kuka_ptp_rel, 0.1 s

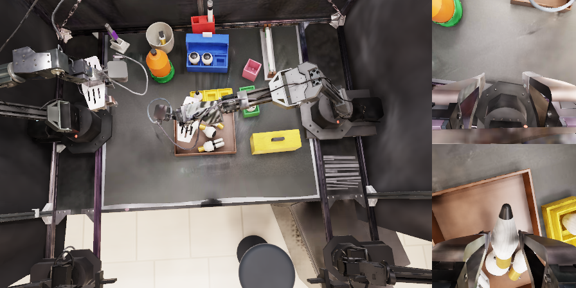R joints 7 37 -24 -10 74 24, -25 59 86, 15 7 -99, 96 -24 12, 32. L joints 7 -39 32 2 87 -5, 33 282 253, 3 -15 -99, -99 -15 0, 47. Camera -287 -21 1020, 19 -1 -98, -6 -100 0

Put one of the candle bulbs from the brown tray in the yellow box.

R: PTP_REL {A1 0.75, A2 -2.16, A3 4.08, A4 -3.76, A5 -3.09, A6 5.02}
R: GRIP(0.0)
L: GRIP(46.3)
